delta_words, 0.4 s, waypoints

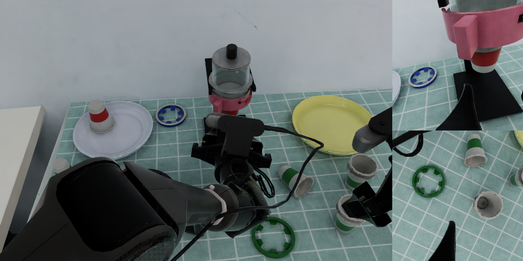R 242 431 264, -22 92 32, 86 2 52, 87. L 48 497 447, 7 28 96, 98 14 -11, 59. Camera 586, -3 73 68, 100 4 0

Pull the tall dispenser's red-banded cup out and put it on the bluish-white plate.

R right 13 down 1 near 4 tipnear 1 cw 3 tipright 1 open 1 L right 10 up 10 away 11 tipaway 6 ccw 6 tipright 3 open 1
